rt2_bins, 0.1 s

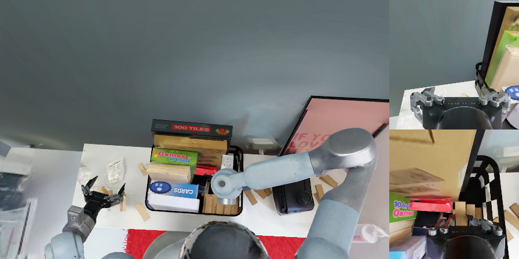R 340 -61 101, 27 -1 -96, -8 -100 -1, 22. L 305 339 221, 80 -21 -56, -24 -97 1, 104. Camera 73 39 1284, 37 1 -93, 1 -100 0

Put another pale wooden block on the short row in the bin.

0 129 128 118 128 128 128 227 128 128 128 128 128 128 0
